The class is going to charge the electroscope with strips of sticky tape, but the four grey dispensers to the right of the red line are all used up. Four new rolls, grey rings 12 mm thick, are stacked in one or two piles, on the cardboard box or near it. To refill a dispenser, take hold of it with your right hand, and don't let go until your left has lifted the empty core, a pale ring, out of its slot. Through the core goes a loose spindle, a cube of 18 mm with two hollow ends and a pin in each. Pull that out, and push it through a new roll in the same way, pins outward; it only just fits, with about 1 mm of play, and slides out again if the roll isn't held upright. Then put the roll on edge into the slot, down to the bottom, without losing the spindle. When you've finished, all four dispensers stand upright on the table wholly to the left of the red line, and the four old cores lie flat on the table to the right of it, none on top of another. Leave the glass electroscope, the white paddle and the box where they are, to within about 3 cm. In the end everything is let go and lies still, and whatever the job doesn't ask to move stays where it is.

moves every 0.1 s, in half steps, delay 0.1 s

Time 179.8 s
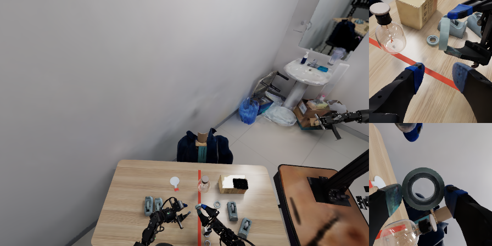C547 R517773339427481566540410517047e580755265 L506771335583540538543497410033e441748267

R500500502 L504502498502506502500
R498502498502500498490 L504498500504506502495
R496502494504498498490 L508498498504508500495e485482519
R498500496 L508496496504508498500e479478521
Re487506491
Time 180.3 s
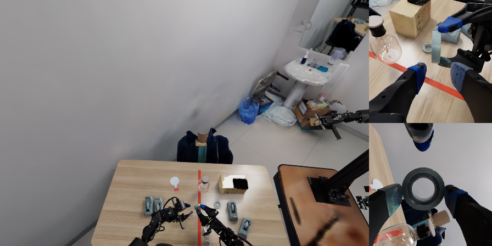C547 R517773339427480565539410516047e578757264 L508770334586538534537499407029e437745270

Re487506491 L496504502
L498504502
L498504502
hold
hold
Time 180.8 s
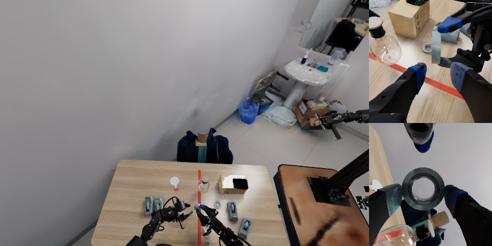C547 R516773339426479564539409515047e576757263 L508770335586538534536500407029e436744272

hold
hold
hold
hold
hold
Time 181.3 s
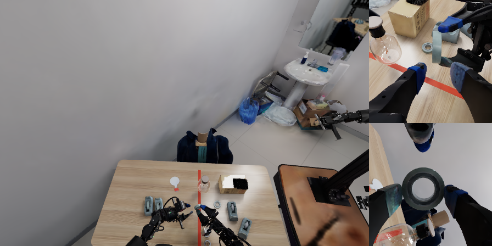C547 R517773339427479565539409515047e576757263 L508770335586539534536500407029e436744272

L508504504
L516508505
L516504505
L518502505e493490522
L516502505e489486525
L512504505
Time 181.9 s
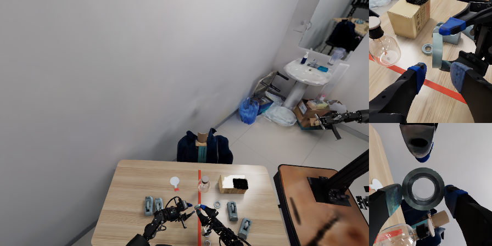C547 R517773339427479565539409515047e576757263 L511772336586539534537500407029e437745274

L508500508
L512502505
L516504505e501498518
L512502503500500498472e499494516
L506498502500502500472
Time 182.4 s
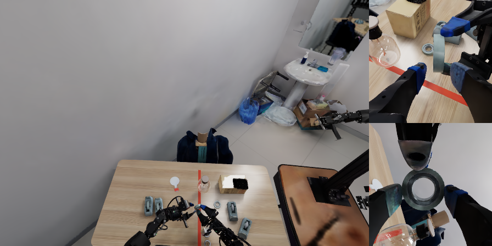C547 R517773339427479565539409515047e576757263 L513774337585540534537500407022e437744277

L500496502500500500485
L500496500500500498490
L500496500500500498490
L500496500500500498490
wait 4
R500500500500500500515
R500500500500500500515
